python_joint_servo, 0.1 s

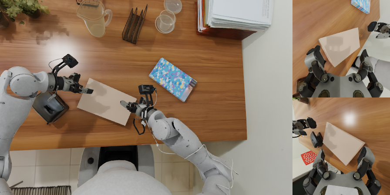R joints -72 -50 49 -125 -18 43 40, 355 -32 140, 46 56 -69, 12 -81 -58, 109. L joints 59 -48 -64 -86 2 -18 -73, 420 178 141, 8 -73 -67, -50 -62 61, 111. Camera 303 16 921, 9 -16 -98, 3 -99 16
right.servo_j([-1.258, -0.881, 0.853, -2.183, -0.310, 0.757, 0.701])
right.gripper.move(0.109)
left.servo_j([1.023, -0.842, -1.122, -1.505, 0.041, -0.318, -1.277])
left.gripper.move(0.111)

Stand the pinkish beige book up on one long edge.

right.servo_j([-1.329, -0.907, 0.894, -2.204, -0.284, 0.815, 0.647])
right.gripper.move(0.110)
left.servo_j([0.956, -0.843, -1.052, -1.446, 0.016, -0.332, -1.293])
left.gripper.move(0.110)
